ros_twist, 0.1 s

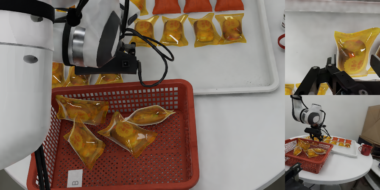R 638 118 38, 24 13 -96, -19 98 9, 65. Camera -97 -209 855, 61 21 -76, 19 -97 -12

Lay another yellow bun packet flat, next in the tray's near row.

twist: {linear: {x: -0.017, y: 0.000, z: 0.013}, angular: {x: 0.00, y: 0.00, z: 0.00}}
gripper: {position: 0.065}
